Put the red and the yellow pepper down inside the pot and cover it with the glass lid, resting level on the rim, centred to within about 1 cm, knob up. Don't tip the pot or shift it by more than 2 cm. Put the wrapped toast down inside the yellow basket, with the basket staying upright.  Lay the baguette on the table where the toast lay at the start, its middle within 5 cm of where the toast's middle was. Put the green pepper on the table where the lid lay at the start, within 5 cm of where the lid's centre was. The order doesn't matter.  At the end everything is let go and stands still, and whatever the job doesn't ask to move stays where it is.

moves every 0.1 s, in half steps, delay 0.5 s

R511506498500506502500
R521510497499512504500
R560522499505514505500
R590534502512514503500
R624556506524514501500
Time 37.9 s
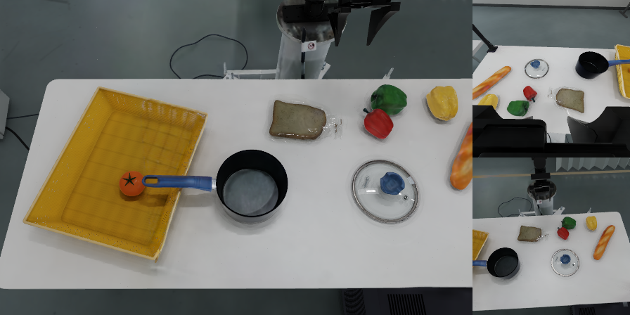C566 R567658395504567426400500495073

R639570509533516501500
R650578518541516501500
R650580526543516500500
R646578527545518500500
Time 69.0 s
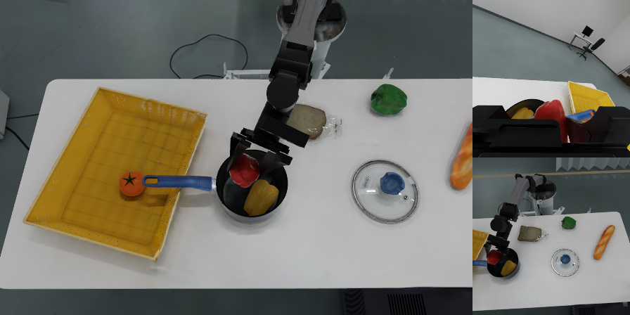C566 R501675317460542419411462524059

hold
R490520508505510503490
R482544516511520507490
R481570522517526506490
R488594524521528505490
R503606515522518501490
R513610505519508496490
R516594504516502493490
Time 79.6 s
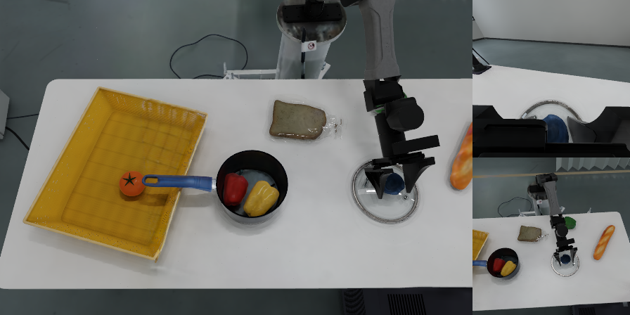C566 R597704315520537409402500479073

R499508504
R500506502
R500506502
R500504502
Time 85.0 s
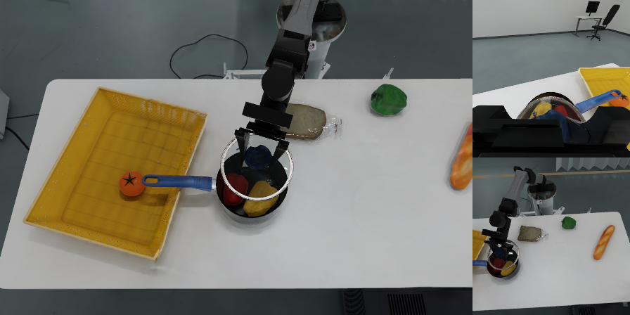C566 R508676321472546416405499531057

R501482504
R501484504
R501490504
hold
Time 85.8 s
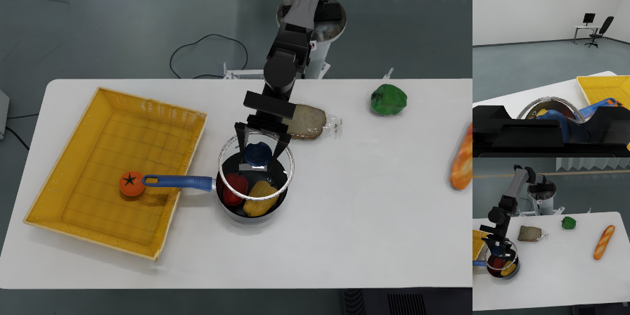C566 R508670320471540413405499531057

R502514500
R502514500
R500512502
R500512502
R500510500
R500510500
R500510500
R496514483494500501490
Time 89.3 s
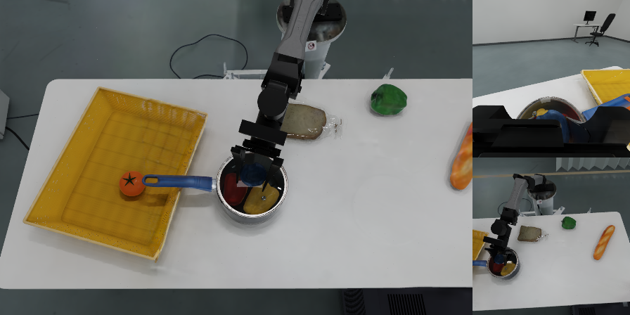C566 R506686314471540413405500531057

R501450504493500503518
R504424509491500504500
R504404519491502504500
R502380525491506504500
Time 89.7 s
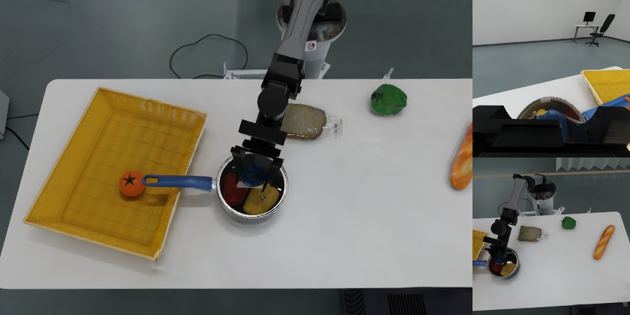C566 R506686314471540413405500531057

R518388549497516503500
R531410573506528499500
R570464608525546489500
R602510628537558482500
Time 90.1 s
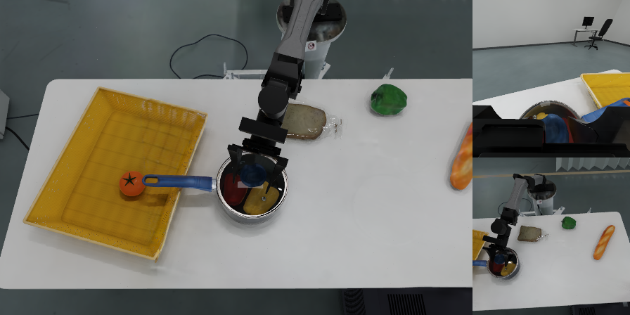C566 R505682313471536411405500531075

R621550628547562474500
R621574626550564470500
R602576620544566469500
R583564622538568470500
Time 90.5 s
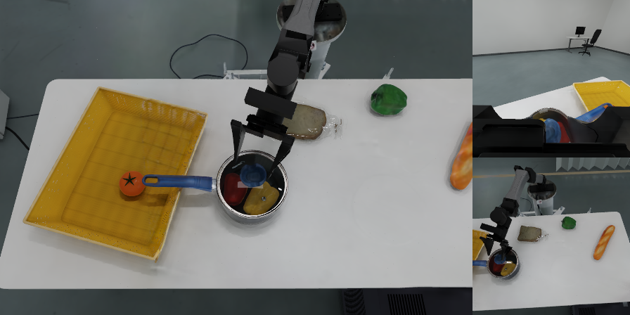C566 R507666318463530412408499539074

R578540618526568469500
R579536614518568467500
R585548614517566463500
R589556613519564461500
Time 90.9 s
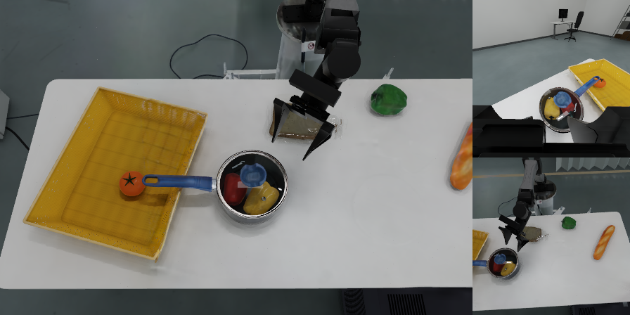C566 R528668330449546428419502559074

R590556609518562459500
R588558608518562457500
R597550612515566452500
R612538612508568448500
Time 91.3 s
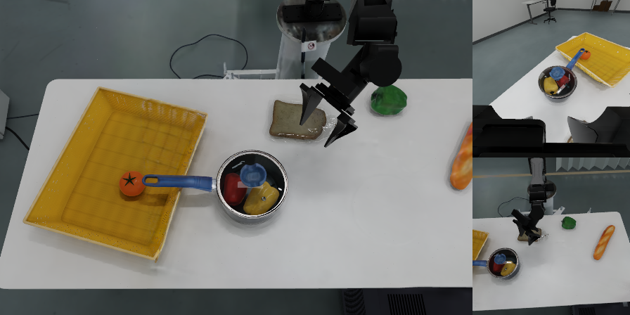C566 R545671343440561448443513581074

R610548601508560455500
R602562593511552461500
R563572582518540475500
R528564568522532485500
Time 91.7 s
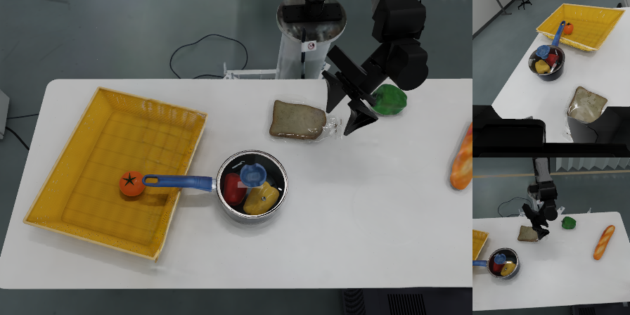C566 R558675352442572461466522591074

R498538547518522494500
R482530533519514498500
R480526532520508502500
R480526532520506502500
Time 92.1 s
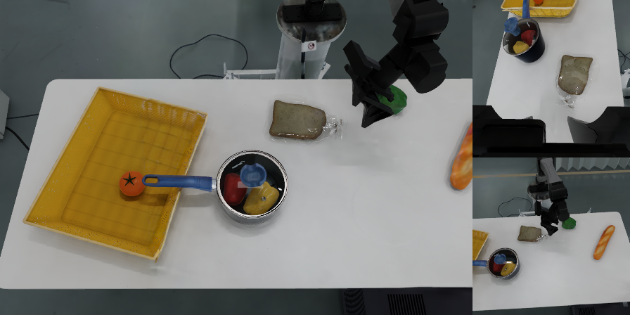C566 R575684362451583475494525597074

R486522534520504502500
R490518535518504502500
R490518535518504502500
R490518535518504502500
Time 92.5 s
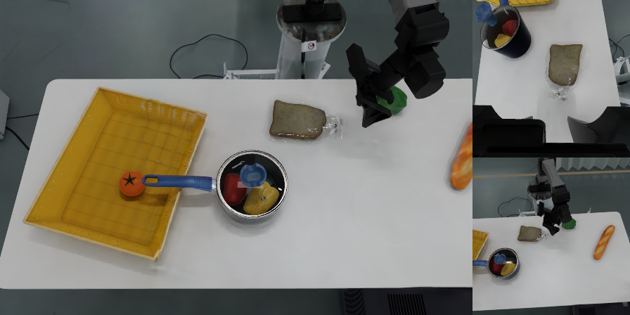C566 R578689365453586481504524597074

R490518533518502502500
R492516527516502502500
R494510519510502502500
R498504510
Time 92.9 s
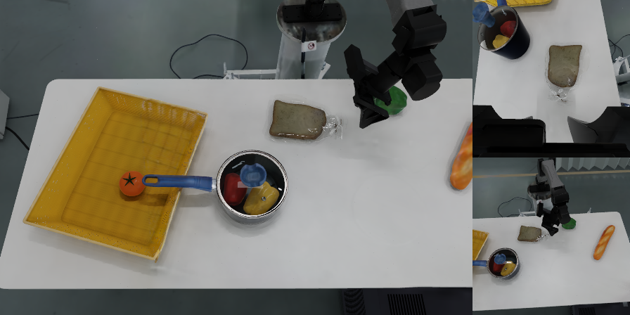C566 R577690365453586482505523597074

hold
R500494498
R503494497
R501494496
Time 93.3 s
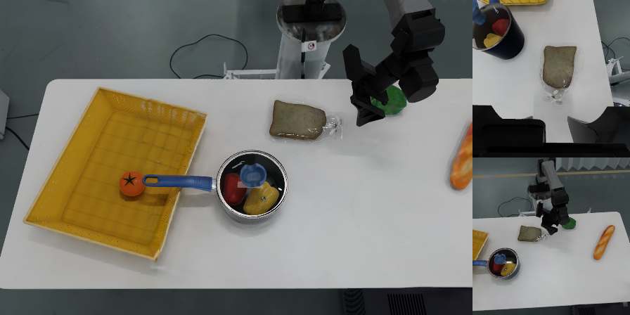C566 R576692368452587488506517598074

R501494496
R503494497
R503496497
R501496496
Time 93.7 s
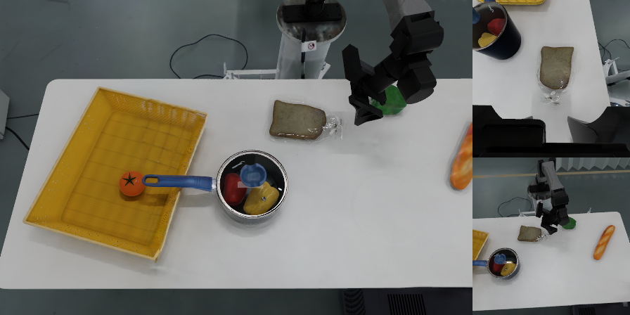C566 R576693369452587490507515599074

R499496496
R498496498
R481504496504500501500
R460512495508500502500
R447536490514500501500
R440558486518502502500
R458570484514500501500
R479568483508498500500
R495554487
R503550488
R502552492
R501548494502496500500
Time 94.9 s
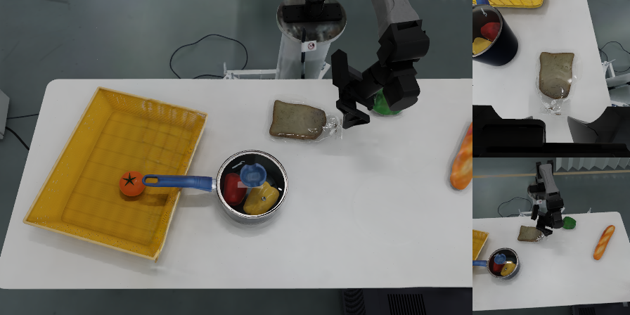C566 R568697368451587496510510599074

R501542496504496501500
R500540500506498499500
R499536504506498499500
R501530506506498499500
